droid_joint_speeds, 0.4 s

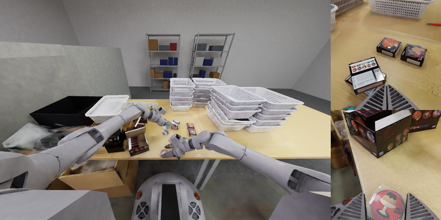R joints -55 -49 -45 -119 26 -44 26, 289 32 25, 25 66 -71, 93 -36 0, 67. L joints 28 29 46 -77 -19 34 -45, 504 -27 98, 31 -69 -65, -91 -41 0, 0. Base. Camera -116 24 652, 84 0 -54, 1 -100 0

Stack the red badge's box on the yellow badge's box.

[-0.28, -0.09, 0.47, -0.51, 0.36, -0.44, -0.43, 0.32, 0.00, 0.00, 0.00, 0.00, 0.00, 0.00, 0.00, 1.00, 0.000, 0.000, 0.000]
